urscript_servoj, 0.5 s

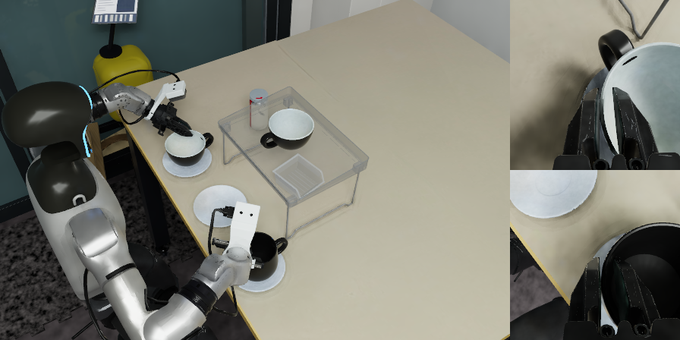R joints -8 -69 6 -19 55 43 36, 272 -155 81, 45 64 -62, 75 -65 -13, 10. L joints -23 64 -11 10 -52 44 -37, 341 232 64, 63 -49 -60, -47 -86 20, 10. Camera -50 -730 1020, 36 58 -73, 85 -52 1
servoj([-0.1465, -1.1977, 0.1066, -0.3400, 0.9674, 0.7511, 0.6237]) # right
rq_move(223) # right
servoj([-0.3960, 1.1212, -0.1833, 0.1703, -0.9090, 0.7668, -0.6494]) # left
rq_move(224) # left

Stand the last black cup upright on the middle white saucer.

servoj([-0.1538, -1.1943, 0.1228, -0.3392, 0.9611, 0.7512, 0.6280]) # right
rq_move(167) # right
servoj([-0.3838, 1.1158, -0.1861, 0.1602, -0.9081, 0.7563, -0.6428]) # left
rq_move(169) # left
